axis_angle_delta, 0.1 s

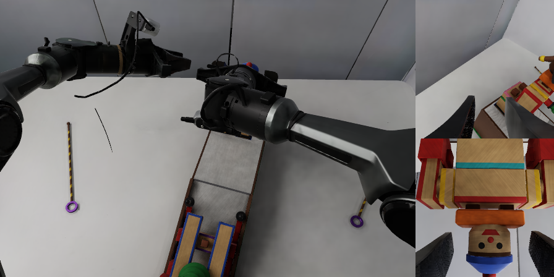R 430 -67 236, 82 -23 -53, 28 96 1, 71. L 495 71 221, 40 -84 -36, -77 -52 36, 26. Camera -35 5 665, 58 1 -81, 1 -100 0

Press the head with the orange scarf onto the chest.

right position: 0.1 -0.2 0.5; rotation: -0.11 -0.93 -0.34 1.0; gripper: 7.0
left position: 0.0 0.0 0.0; rotation: 0.95 0.27 -0.14 0.1
